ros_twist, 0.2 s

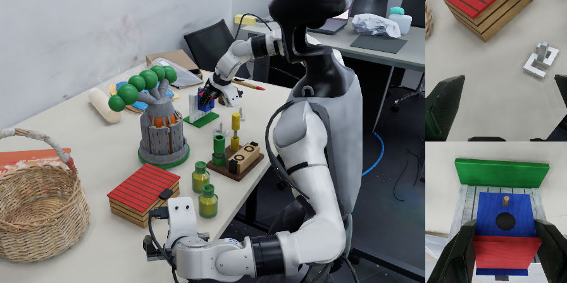R 386 -232 76, 49 -9 -87, 18 98 0, 44. L 181 291 55, 66 -49 -57, -69 -70 -20, 82. Camera -125 688 609, 39 -74 -55, -88 -47 1

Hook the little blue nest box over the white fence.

right_twist: {linear: {x: 0.000, y: 0.003, z: -0.041}, angular: {x: 0.00, y: 0.00, z: 0.00}}
right_gripper: {position: 0.000}
left_twist: {linear: {x: 0.000, y: 0.000, z: 0.000}, angular: {x: 0.00, y: 0.00, z: 0.00}}
left_gripper: {position: 0.082}
